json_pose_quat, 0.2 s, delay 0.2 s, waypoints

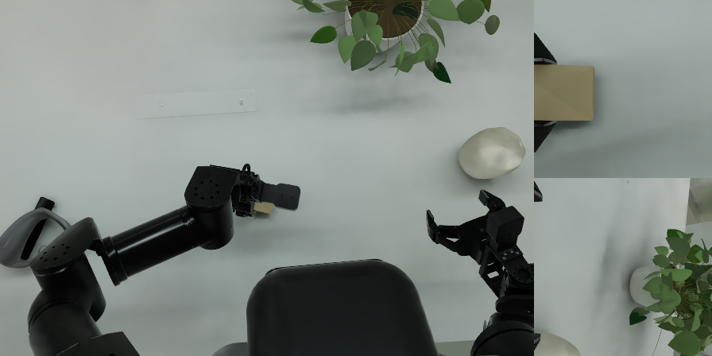R 264 -318 191, 80 24 -55, 28 -96 -2, 107. L 310 76 26, -4 -17 -98, -97 26 -1, 48. Camera 167 51 1186, 16 -1 -99, -7 -100 0
{"right": {"position": [0.264, -0.318, 0.191], "rotation": [0.076, -0.873, -0.119, -0.466], "gripper": 0.107}, "left": {"position": [0.310, 0.076, 0.026], "rotation": [0.067, 0.605, -0.792, 0.056], "gripper": 0.048}}

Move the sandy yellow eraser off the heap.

{"left": {"position": [0.309, 0.074, 0.015], "rotation": [0.070, 0.604, -0.792, 0.056], "gripper": 0.004}}
